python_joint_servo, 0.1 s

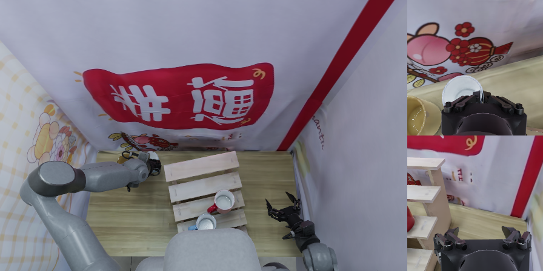R joints 45 -62 -107 138 40 -20 -17, 302 -329 215, 79 22 -57, 27 -96 1, 89. L joints -42 -57 120 -98 -125 3 -22, 530 173 80, 48 -17 -86, -34 -94 0, 7. Camera 62 -28 1397, 41 -2 -91, -5 -100 -1
right.servo_j([0.777, -1.075, -1.865, 2.411, 0.694, -0.347, -0.302])
right.gripper.move(0.089)
left.servo_j([-0.734, -0.988, 2.101, -1.707, -2.183, 0.047, -0.383])
left.gripper.move(0.007)

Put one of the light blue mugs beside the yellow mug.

left.servo_j([-0.721, -0.978, 2.082, -1.707, -2.171, 0.053, -0.394])
left.gripper.move(0.036)
